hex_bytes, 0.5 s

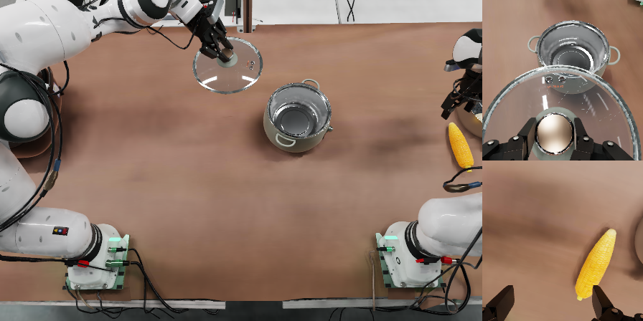R 729 890 512, 7 94 -34, 95 4 32, 90. L -59 738 658, 56 82 -14, -24 0 -97, 46. Camera 1060, -2 93 36, 100 2 0

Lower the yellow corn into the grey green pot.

759AB496A87B7C7A2C001800800800800800800EE4
